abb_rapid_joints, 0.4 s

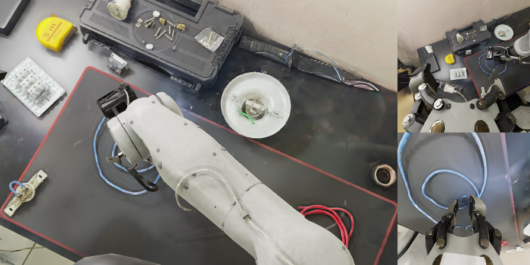R joints -8 -112 -17 -47 -3 14 66, 373 187 17, 9 9 -99, 86 -51 3, 25. L joints 101 -53 -145 -120 11 -33 -80, 355 449 288, 76 -31 -57, -38 -92 -1, 121. Camera 197 6 955, 25 12 -96, 43 -90 0
T_ROB_R: MoveAbsJ [-8.5,-112.0,-17.1,-46.7,-3.3,14.2,66.3], vmax, fine, tool0;
T_ROB_R: g_MoveTo 25.2;
T_ROB_L: MoveAbsJ [101.1,-53.2,-145.3,-120.1,10.6,-32.5,-80.1], vmax, fine, tool0;
T_ROB_L: g_MoveTo 120.6;

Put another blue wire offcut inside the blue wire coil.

T_ROB_R: MoveAbsJ [-7.3,-111.2,-16.6,-48.9,-3.1,15.0,67.1], vmax, fine, tool0;
T_ROB_R: g_MoveTo 25.0;
